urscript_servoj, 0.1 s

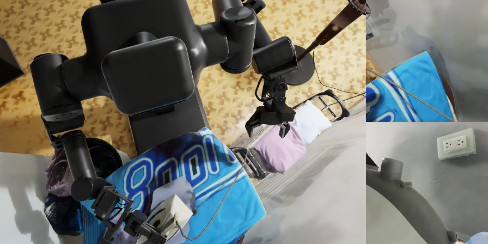R joints 8 -22 2 -107 -117 36 -7, 468 -120 153, 72 70 0, -1 1 -100, 24. L joints 60 14 42 -159 28 46 -24, 256 326 133, 78 -23 -59, -28 -96 0, 107. Camera 270 11 938, -20 6 -98, 27 96 0
servoj([0.1372, -0.3878, 0.0277, -1.8625, -2.0461, 0.6275, -0.1180]) # right
rq_move(197) # right
servoj([1.0498, 0.2424, 0.7266, -2.7684, 0.4965, 0.8058, -0.4256]) # left
rq_move(0) # left

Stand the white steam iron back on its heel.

servoj([0.1365, -0.3874, 0.0263, -1.8692, -2.0480, 0.6274, -0.1192]) # right
rq_move(255) # right
